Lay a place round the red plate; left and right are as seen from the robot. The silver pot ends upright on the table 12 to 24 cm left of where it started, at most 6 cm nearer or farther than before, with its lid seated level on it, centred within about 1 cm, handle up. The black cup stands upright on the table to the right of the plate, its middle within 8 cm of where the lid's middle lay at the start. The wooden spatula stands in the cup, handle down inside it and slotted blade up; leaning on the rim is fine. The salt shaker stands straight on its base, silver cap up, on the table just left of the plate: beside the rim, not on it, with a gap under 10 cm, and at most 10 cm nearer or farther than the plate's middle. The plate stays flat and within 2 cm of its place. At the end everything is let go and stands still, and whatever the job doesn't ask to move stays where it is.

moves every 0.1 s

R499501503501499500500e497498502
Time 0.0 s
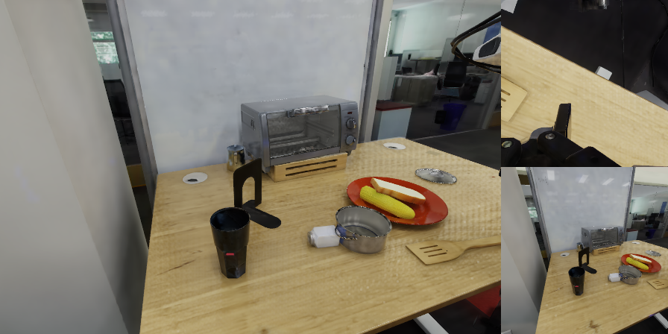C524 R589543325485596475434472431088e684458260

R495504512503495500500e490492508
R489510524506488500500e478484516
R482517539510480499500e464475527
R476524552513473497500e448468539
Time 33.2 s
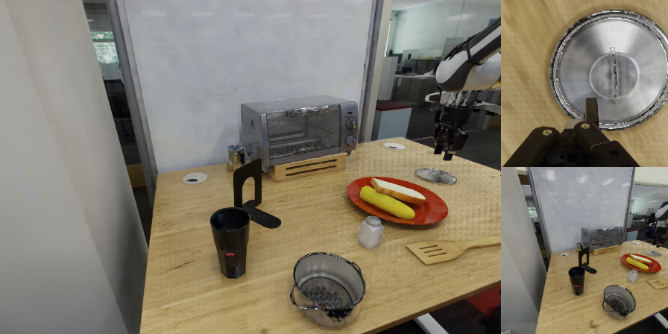C524 R661584445500600498486498401051e652464340

R502547506502492500474
R502543506502494500484
R502538506502495500494
R502527506502496500500
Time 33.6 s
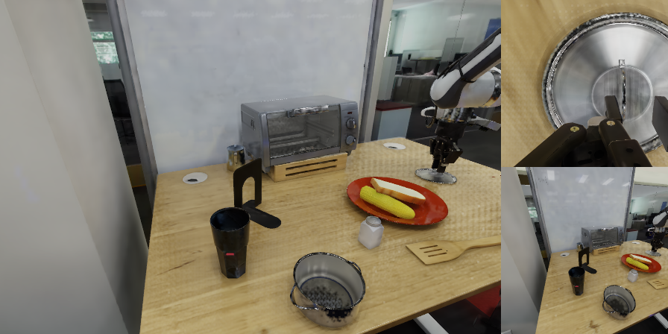C524 R661595445500600497489497401030e652468345

R502517506503497500500
R502509507503497500500
R502506507503497500500
R502505506503497500500
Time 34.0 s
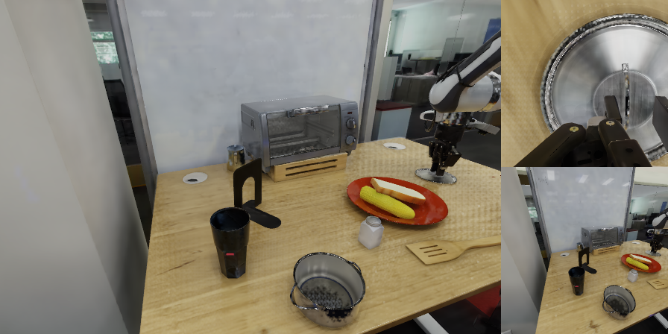C524 R661597445500600498490498401030e652470346

R502505506503497500500
R502505504502497500470
R502505501501498500470
R502504500500499500474
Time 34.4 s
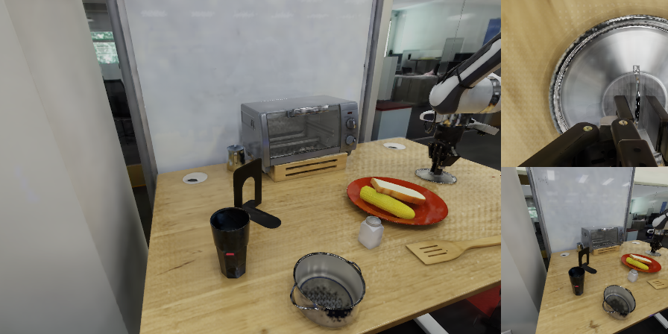C524 R661598447500600500492500400012e653470346

R501503499500500500483
R500501500500500500493
hold
R499490500
R499480499
R500460499
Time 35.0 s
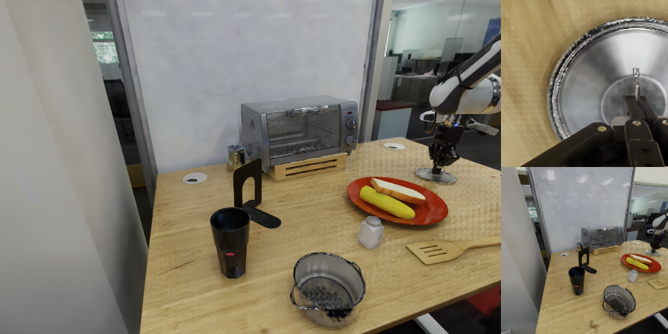C524 R661598447500600500492500400003e653470346

R500441499
R500437497
R500440495
R500459493
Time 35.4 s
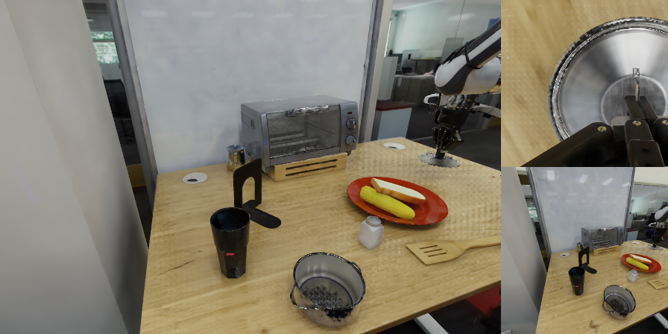C524 R661583448500600502492502400003e653465341

R500476492
R499489492
R499495493497500500497
R499495493
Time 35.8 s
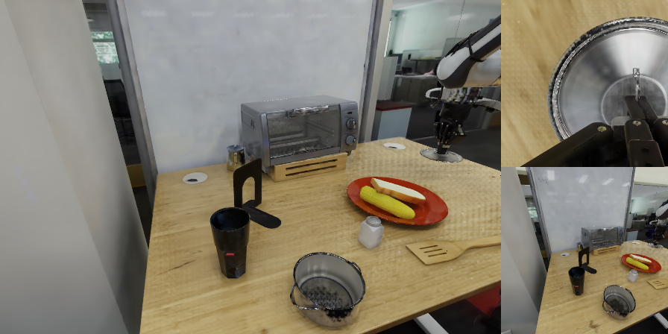C524 R662580448501600502492502400003e652463339

R499495493
R499494495
R500494497
R500494499
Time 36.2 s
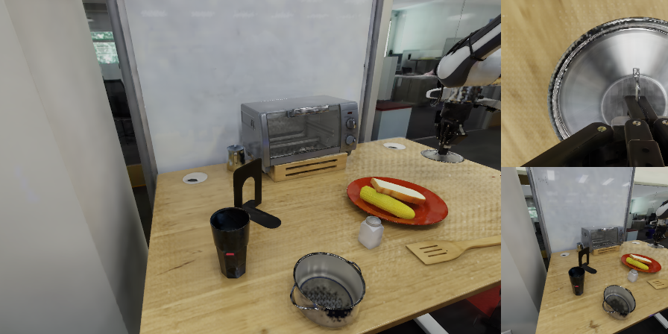C524 R661579446500600500493500400003e652463339

R500495500
R500498501
hold
hold
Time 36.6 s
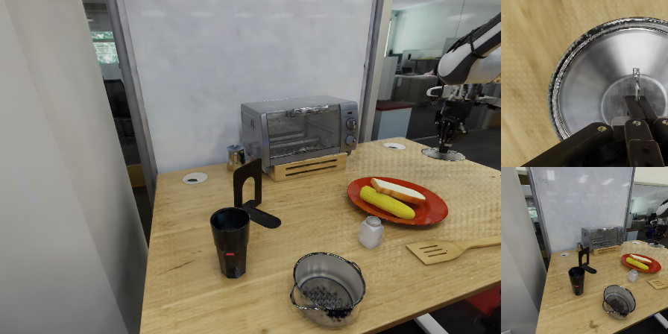C524 R661578446500600500493500400003e652463338

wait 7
R494501500e498500500
R478498499e493498498
R453494496e485495494
R424489490e476491488
R396483479500500500497e468486480
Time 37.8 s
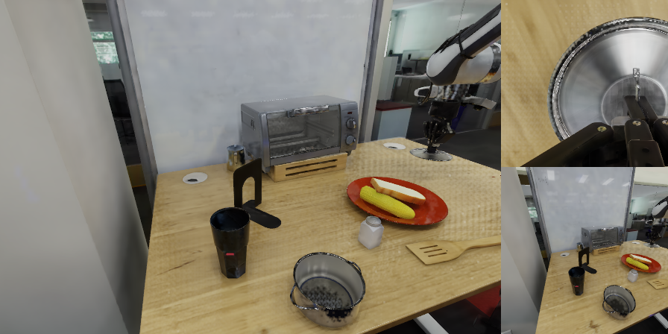C524 R647578446500600499494499400003e648462337

R375477465e464480470
R362472447500500500497e463476459
R404477453e475479464
R403477439e478478458
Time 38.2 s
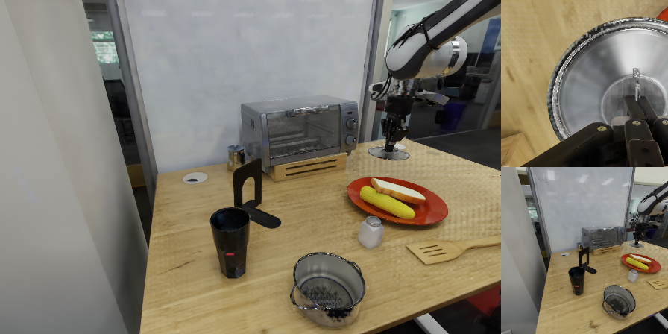C524 R607572436500600499497499400003e636458331

R400477425500501500497e482477453
R385475403e482476445
R414480420e489480454
R415479406501500500497e494480450
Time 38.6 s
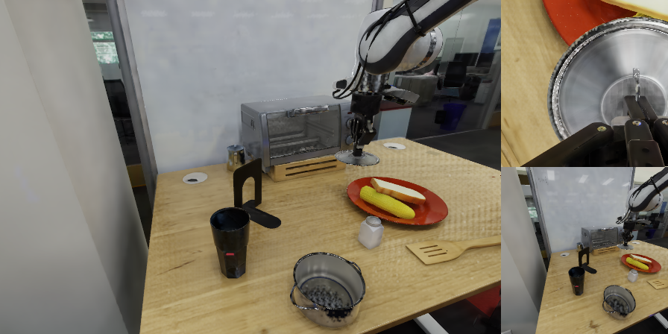C524 R572566414500600499499499400003e629454320

R422479394e501480448
R421478375501501500497e506480444
R446483403e509484456
R455482397e516485457
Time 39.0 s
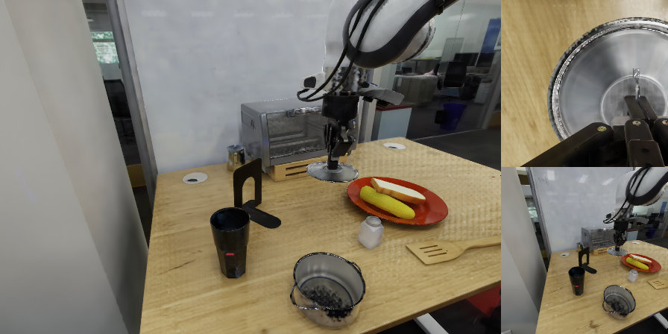C524 R546561381500600499501499400003e627450307

R466484396501501500497e521486459
R469484385e525487460
R474485380e528488462
R484486389501500500497e530490466
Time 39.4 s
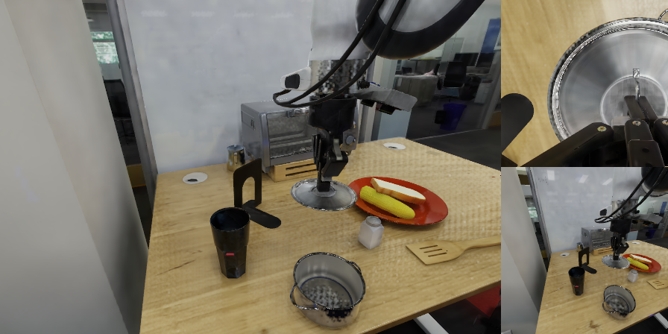C524 R532557348501600499502499400003e630447297

R496488408e531492473
R504491432e528494481
R509494458e524495487
R511497480e518497492
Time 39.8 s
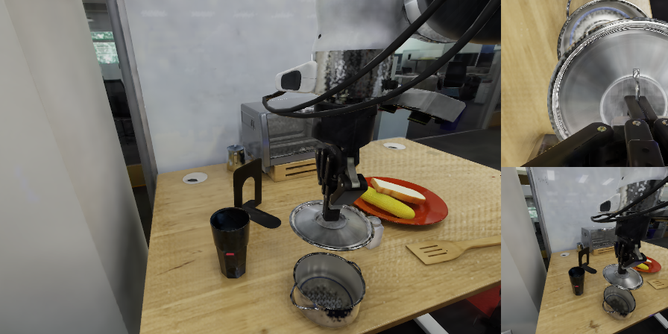C524 R529555326501600499503499400003e635446292

R512498495
R511499501
R510499501
R509499500
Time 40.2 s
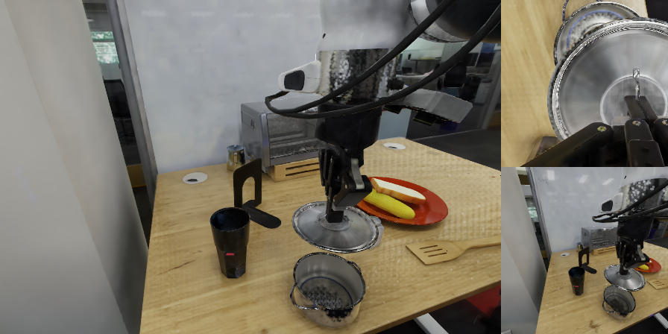C524 R530555325501600499502499400003e636445291

R508499499
R507498499
R505498499
R502499499
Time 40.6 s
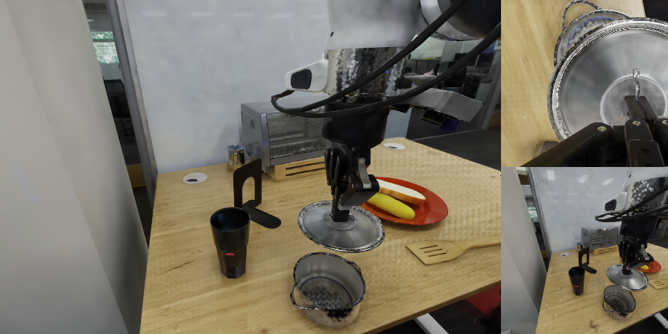C524 R532554325501600499501499400003e638445291

hold
R498501500
R497501500
R497501501
R497501501
R497501501
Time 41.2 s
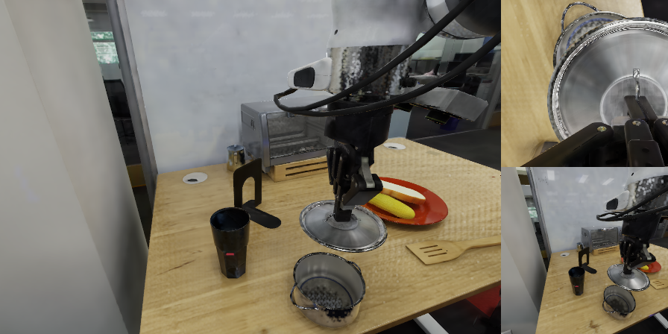C524 R532554325501600499501499400003e639445291

R498502501
R498502500
R498502500
R499502500
R499512503
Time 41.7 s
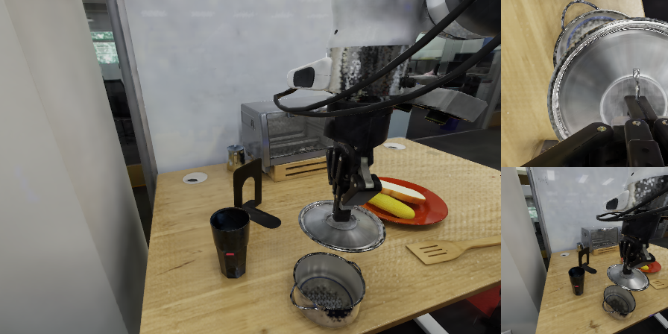C524 R532554325500600500501500400003e638445291

R499523505
R499536508
R500545509
R500539508
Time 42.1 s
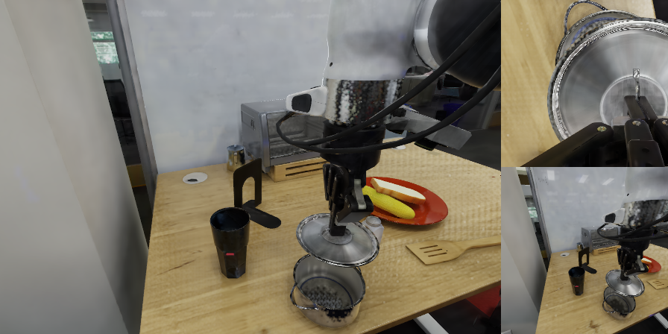C524 R532564327500600500500500400003e634446292

R500538506
R499536505
R499536504
R500537503
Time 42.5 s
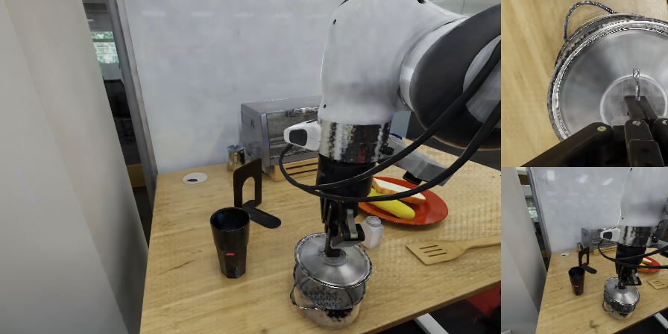C524 R532575327500600500500500400003e628447295

R500535503
R500531503
R500520503
R500511503
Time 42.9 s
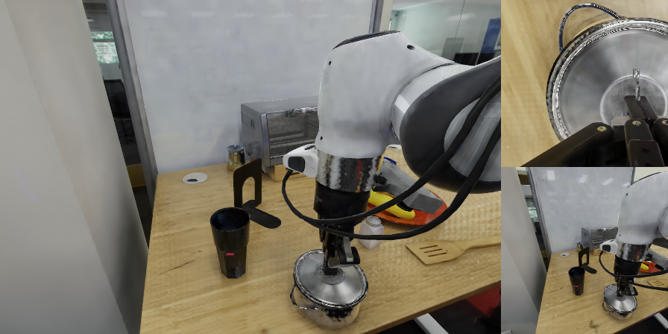C524 R532584327501600500500500400003e623449296

R500503503
R500499503
R500498503
R500498503
R500498503
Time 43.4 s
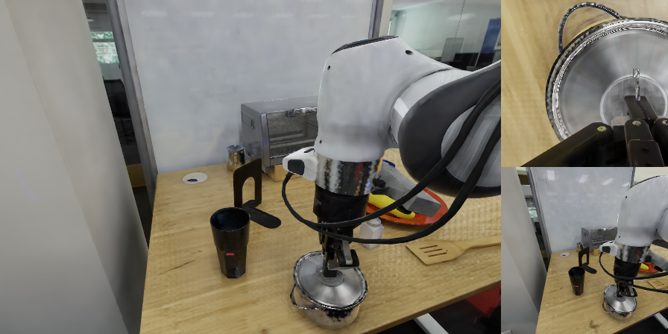C524 R532585327501600500500500400003e622449297

R500498503
R500499503
R500500502
R499501500
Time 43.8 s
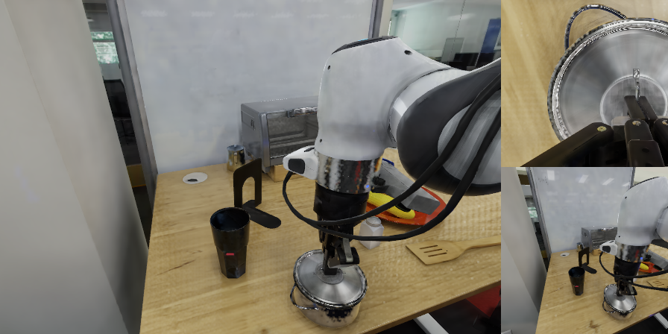C524 R532585328501600500501500400003e622449297

R499502499
R498502498500500501525
R499502498500500500525
R499502498500500500522
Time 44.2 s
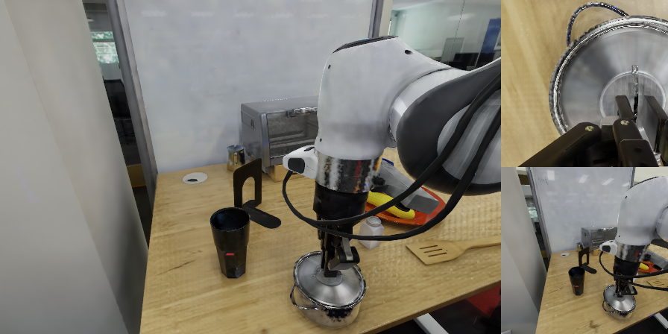C524 R532584329500600500501500400020e622449297

R500503498500500500513
R500493498
R500482498
R500461498500500500535
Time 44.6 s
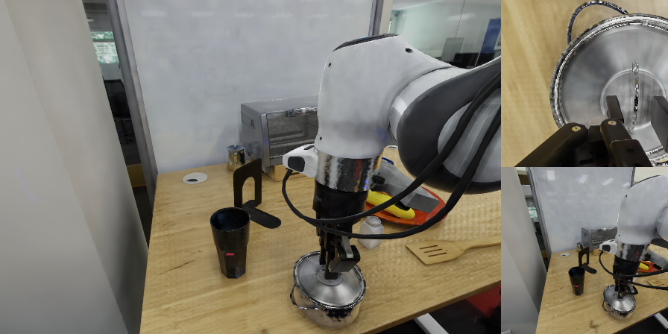C524 R531583329500600500501500400030e623449297

R501442498500500499535
R489433500500501499540
R476432502501502499540
R465451505502503498539
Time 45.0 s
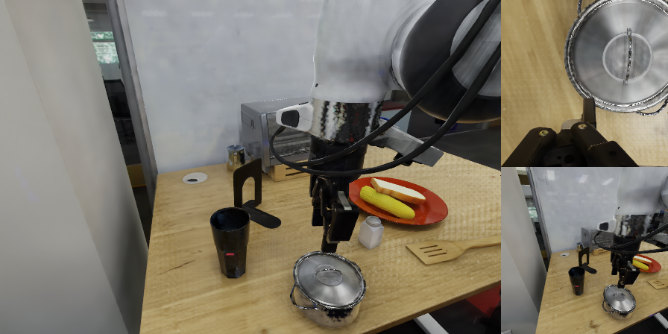C524 R527565330498600501501501400063e629447294

R458472506503505497529
R454489506503506497521
R464500504501505496511
R461504504501506496500
